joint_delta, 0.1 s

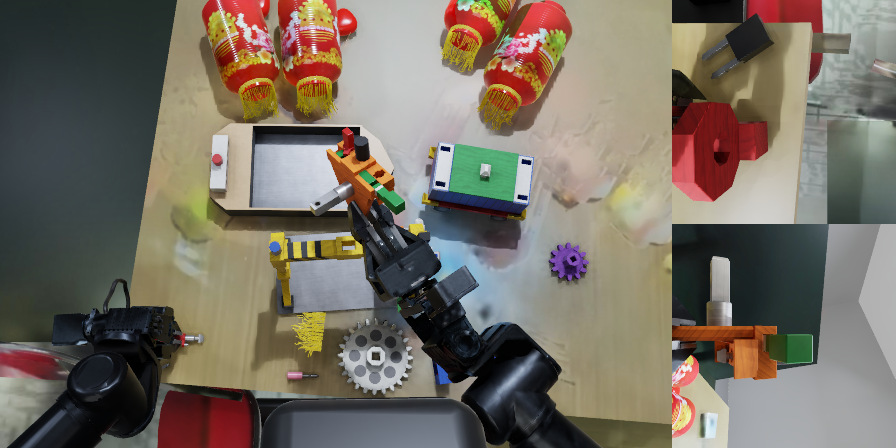R joints 13 -32 38 -124 -23 -5 -13, 383 -14 310, 83 55 8, 55 -82 -16, 10. L joints 19 50 -25 -116 139 -34 66, 240 295 22, 0 -9 -100, 100 -1 0, 8. Camera 155 20 1162, 24 0 -97, 0 -100 0

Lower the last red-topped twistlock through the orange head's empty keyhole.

R500500500500500500500490 L507509509478501490511492
